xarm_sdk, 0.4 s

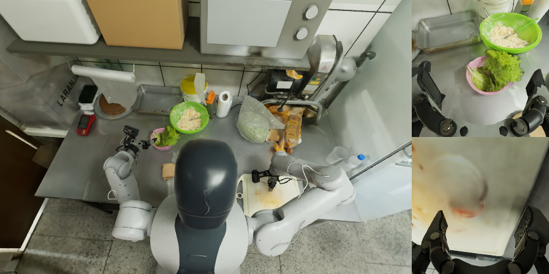R 314 -386 20, -12 -1 -99, 99 0 -12, 104. L 457 344 255, 93 -27 -26, -28 -96 -2, 121. Camera -81 -15 1167, 51 3 -86, 7 -100 1
right.set_servo_cartesian([314.4, -386.1, 20.3, -173.0, 0.4, 90.2])
right.set_gripper_position(732)
left.set_servo_cartesian([457.0, 344.2, 255.0, -176.6, -75.0, -19.5])
left.set_gripper_position(850)

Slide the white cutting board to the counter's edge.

right.set_servo_cartesian([296.9, -385.7, 19.8, -172.3, 0.1, 89.9])
right.set_gripper_position(725)
